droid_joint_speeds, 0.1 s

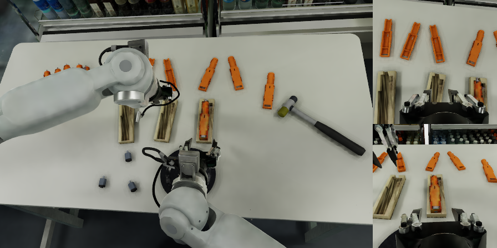R joints -46 54 -23 118 70 -24 71, 492 -119 45, 78 -4 -63, -5 -100 0, 61. L joints -19 -73 61 -78 -149 20 -72, 593 -12 89, 32 -4 -95, 7 -100 6, 35. Camera 154 -205 872, 42 15 -90, 6 -99 -13

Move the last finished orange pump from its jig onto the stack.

[0.00, 0.00, 0.00, 0.00, 0.00, 0.00, 0.00, 0.30, 0.11, -0.48, 0.05, 0.21, 0.11, -0.07, 0.11, 0.60]
